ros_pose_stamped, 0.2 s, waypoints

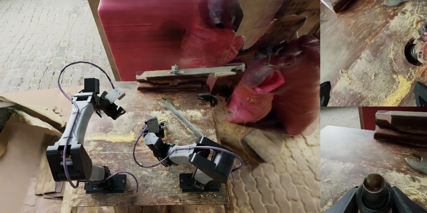R 271 15 131, 90 26 -34, 27 -96 -1, 35. L 337 174 203, 36 -42 -83, -74 -67 2, 90. Camera -101 -26 977, 49 -1 -87, -2 -100 1
right_pose: {position: {x: 0.2708, y: 0.0146, z: 0.1313}, orientation: {x: -0.810, y: -0.109, z: -0.569, w: 0.085}}
right_gripper: {position: 0.0347}
left_pose: {position: {x: 0.3374, y: 0.1741, z: 0.2032}, orientation: {x: 0.876, y: -0.384, z: 0.262, w: 0.125}}
left_gripper: {position: 0.0896}

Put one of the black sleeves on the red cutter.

right_pose: {position: {x: 0.2699, y: 0.0145, z: 0.1146}, orientation: {x: -0.814, y: -0.120, z: -0.563, w: 0.085}}
right_gripper: {position: 0.0000}
left_pose: {position: {x: 0.3373, y: 0.1740, z: 0.2032}, orientation: {x: 0.876, y: -0.384, z: 0.262, w: 0.125}}
